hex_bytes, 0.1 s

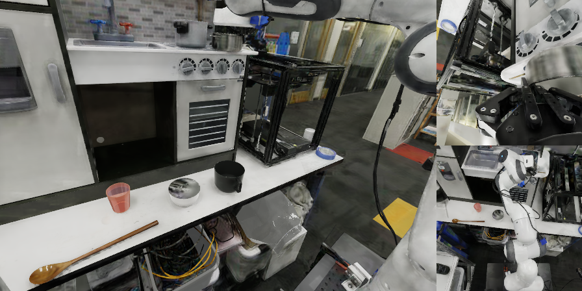R 91 19 860, 21 69 69, -96 1 28, 6. Camera 585, 4 48 88, 100 -8 0

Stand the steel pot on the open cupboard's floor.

800800800800800800FF9
